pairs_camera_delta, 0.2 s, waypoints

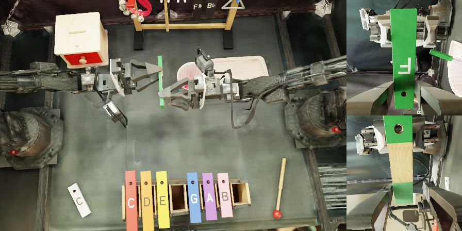R -22 -47 663, -100 6 0, 2 29 96, 46. L -40 -110 675, 100 -10 0, 3 28 96, 28. Camera 854, -1 -28 -96

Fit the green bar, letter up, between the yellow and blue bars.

R: position x=+1 y=-1 z=-3 rotation rx=-0.1 ry=-0.4 rz=+0.0 grip=-1 | L: grip=-28
